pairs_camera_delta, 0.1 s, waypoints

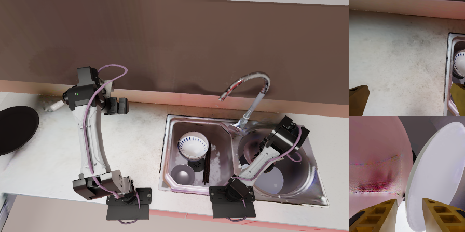R 489 283 1060, 26 63 74, 29 67 -68, 29. L -251 -31 764, 1 9 100, 100 -3 -1, 94. Camera 1145, -1 -54 -84

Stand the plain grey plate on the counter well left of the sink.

R: position x=-2 y=+4 z=+8 rotation rx=+0.4 ry=-1.7 rz=-0.3 grip=+1 | L: position x=+0 y=+0 z=+0
